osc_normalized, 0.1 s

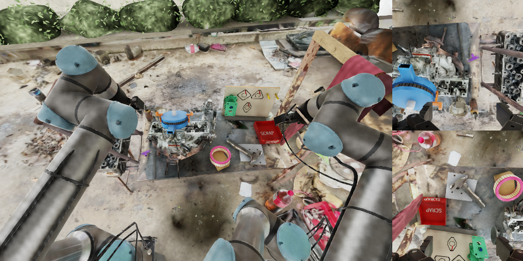R 376 -361 418, 48 1 -88, -2 100 0, 88. L 473 263 445, 38 -6 -92, 7 100 -3, 88. Camera -43 26 924, 63 -4 -77, -8 -100 -2

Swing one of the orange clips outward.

[0.000, 0.000, 0.000, 0.000, 0.000, 0.000, -1.00, 0.110, -0.182, -0.044, 0.002, 0.050, -0.016, -1.00]
